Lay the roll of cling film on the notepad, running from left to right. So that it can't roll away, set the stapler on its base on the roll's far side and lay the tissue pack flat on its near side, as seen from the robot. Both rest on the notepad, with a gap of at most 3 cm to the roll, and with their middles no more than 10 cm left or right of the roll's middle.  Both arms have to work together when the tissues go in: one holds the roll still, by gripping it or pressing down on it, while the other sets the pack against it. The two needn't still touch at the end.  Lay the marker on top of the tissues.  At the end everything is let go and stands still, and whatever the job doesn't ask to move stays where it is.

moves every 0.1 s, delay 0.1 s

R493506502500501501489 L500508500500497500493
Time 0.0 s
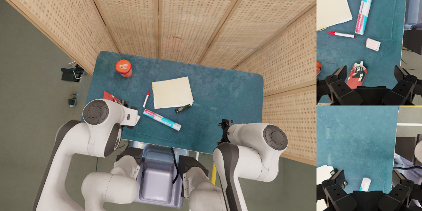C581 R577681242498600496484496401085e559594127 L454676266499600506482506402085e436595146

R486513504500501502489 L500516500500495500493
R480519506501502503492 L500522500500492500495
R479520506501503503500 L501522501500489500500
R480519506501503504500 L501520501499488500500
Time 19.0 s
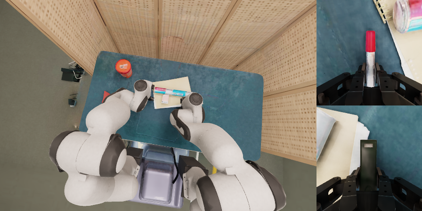C581 R544748286500600499537499407027e552601206 L475753305499600499595501469014e446605233

R500491501 L500491500
R500479501 L500479500
R500470500 L500472499
R500472499 L500474498
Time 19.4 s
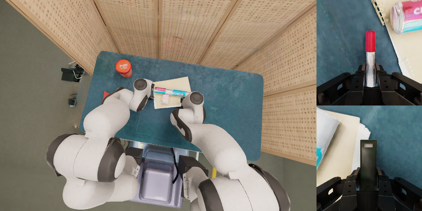C581 R544743286500600499537499407027e553599204 L475747305499600500595501469014e446602230

R500479498 L500480498
R500492499 L500492498
R500497500 L499498499
hold
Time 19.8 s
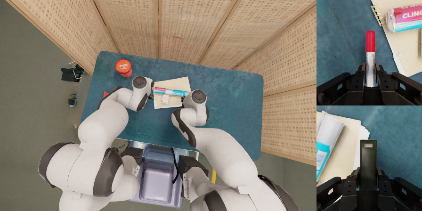C581 R544735286500600499537499407027e554596199 L475740305499600499595501469014e445599224

hold
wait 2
R498497510500502500490
R496494518500504500490
R494492525500506500490
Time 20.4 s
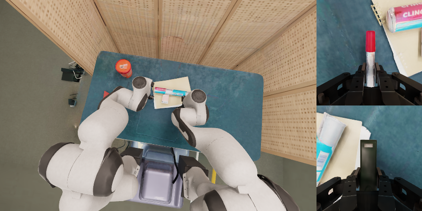C581 R544735288500600499535499406027e554596199 L475740305499600499595501469014e445599225

R493493526500508501490
R493494526500509501490
R493494526499509500490
R493494526499509500490
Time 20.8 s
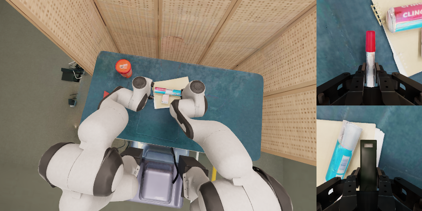C581 R541731299499600499523500403027e552599204 L475740305499600499595501469014e445599225

R492494527500509500490
R493495527500509500490
R493497526499510500490
R492498527499510501490
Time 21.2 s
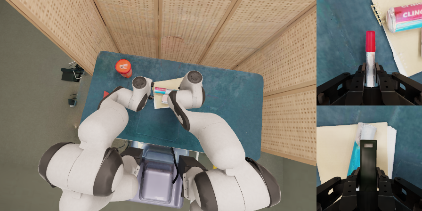C581 R538729310500600500509500400027e550604210 L475740305499600499595501469014e445599225

R493498527500509501490
R493501527500509500490
R493503526499509500490
R493509526499508500490
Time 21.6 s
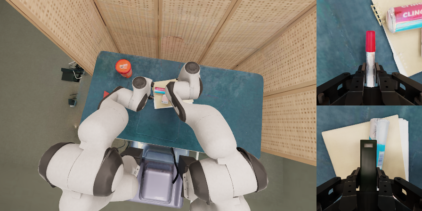C581 R536729321500600500495500400027e547610216 L475740305499600499595501469014e445599225

R494513524500508501490
R496519518500506501490
R497523512
R497526506
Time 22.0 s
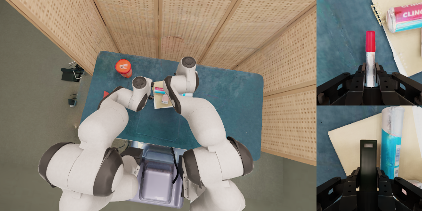C581 R534735330500600499485499401027e545618223 L475740305499600499595501469014e445599225

R498527503
R499521501
R500515501
R499506502
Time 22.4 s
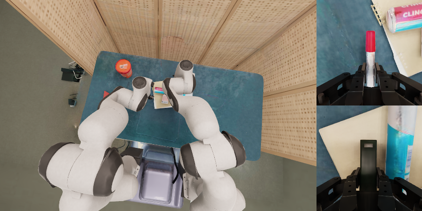C581 R533745331500600499485499401027e544624227 L475740305499600499595501469014e445599225

R499502501
R499500501500501501514
R499500500500501501509
R499500501500500500509
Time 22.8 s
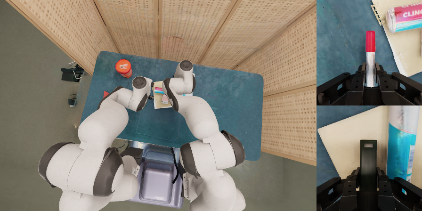C581 R533746331500600499484499401030e544624227 L475740305499600499595501469014e445599225

hold
R500494499
R500488499
R508474495
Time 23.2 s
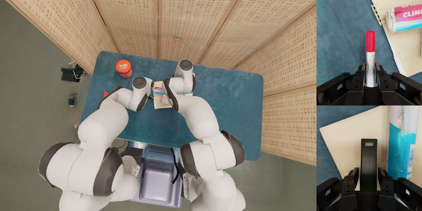C581 R533744331500600500485500401036e544623227 L475740305499600499595501469014e445599225

R514466490
R521471486
R522481485
R522491486
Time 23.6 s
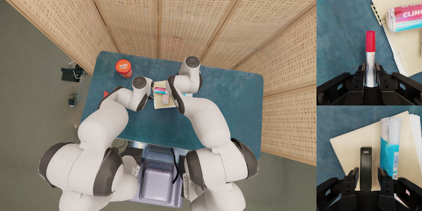C581 R539731328500600499484499401036e547615221 L475740305499600499595501469014e445599225

R521491488
R521489488
R522490487
R522491486
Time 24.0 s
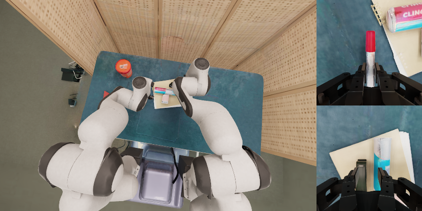C581 R549727323500600499484499401036e551609217 L475740305499600499595501469014e445599225

R521491486
R519492488
R517494490
R510498494
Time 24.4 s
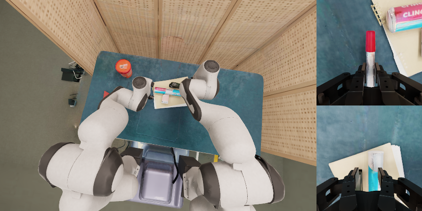C581 R557723318500600499484499401036e554605212 L475740305499600499595501469014e445599225

R507498494
R507498495
R508497495
R507498496
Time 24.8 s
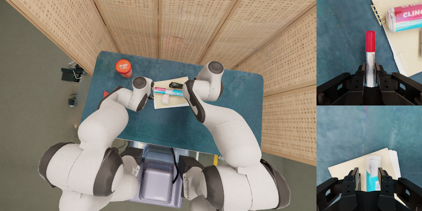C581 R561721316500600499484499401036e556603210 L475740305499600499595501469014e445599225

R505499496
R505499496
R507498496
R506498496
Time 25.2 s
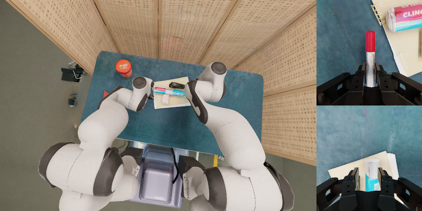C581 R563720315500600499484499401036e557602209 L475740305499600499595501469014e445599225

R504500497
R501501498
hold
hold
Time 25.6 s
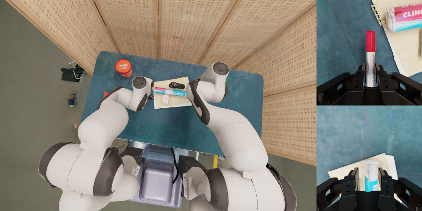C581 R565720314500600499484499401036e557601208 L475740305499600499595501469014e445598224

hold
L503494500500504500490
L505488500500508500490
L510486500500513500490
L513488499500517500490
L515493499499518499490
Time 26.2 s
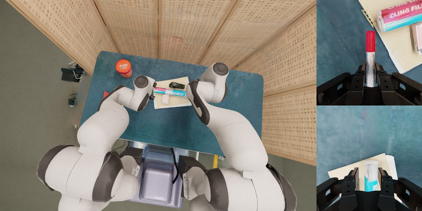C581 R565720314500600499484499401036e557601208 L478736305498600500589502454014e446597222

L514495499499518500490
L514495500499517500490
L516497500500517500490
L517498500500518500490
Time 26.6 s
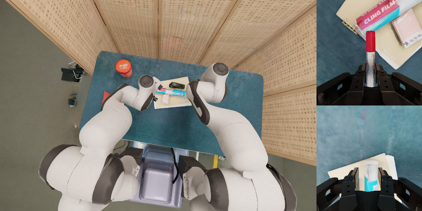C581 R565720314500600499485499401036e558601208 L484734305499600500573501432014e447597222

L516499501499518500490
L516499501499518500490
L516499501499518500490
L516500500500518500490
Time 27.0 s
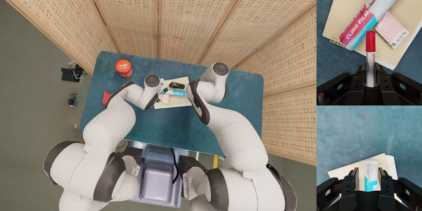C581 R565720314500600499485499401036e558601208 L491734305499600501552501414014e448598224

L516501500500518500490
L515501500500518499490
L516502500499518499490
L516502501499518500490
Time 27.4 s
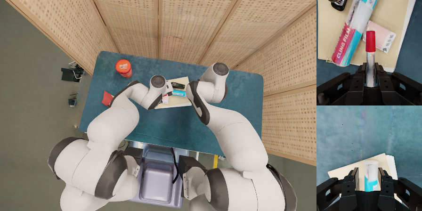C581 R565720314500600499484499401036e558601208 L498735305499600501526501403014e449600226

L516503501499518500490
L515503501500517500490
L515503500500517500490
L515505500500515500490
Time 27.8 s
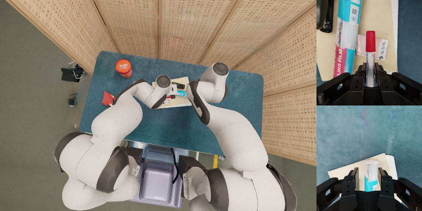C581 R565720314500600499484499401036e558601208 L505736305499600501499501400014e450602229

L515506501499512500490
L511513501499507500490
L510517501
L505518501
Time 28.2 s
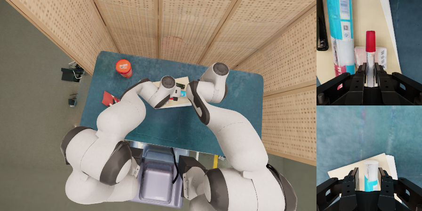C581 R565720314500600499484499401036e558601208 L510740305500600501485501401014e451605233

L502515501
L499506502
hold
L501498501501500500517
